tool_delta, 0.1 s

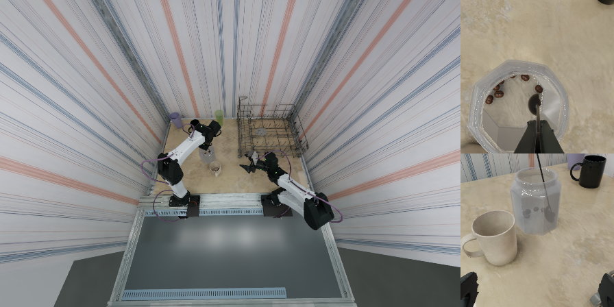R 82 776 388, -87 28 41, 43 1 90, 80. L -183 752 503, -31 87 37, 41 -23 88, 3. Camera 954, -1 87 49, 100 1 0

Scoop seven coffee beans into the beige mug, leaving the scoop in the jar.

R500500500500500500501 L511493483493499500497
